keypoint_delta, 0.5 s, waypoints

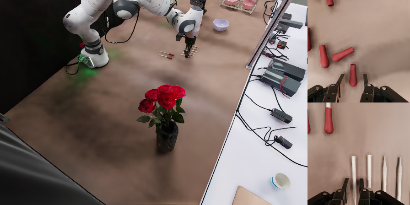R 255 852 1021, 0 100 1, 44 -1 90, 21. L 417 854 1556, 0 100 0, -73 0 68, 36. Camera 869, 0 83 56, 100 0 0

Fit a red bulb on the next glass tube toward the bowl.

R498500501509500516491501478 L500500500526500475474500524
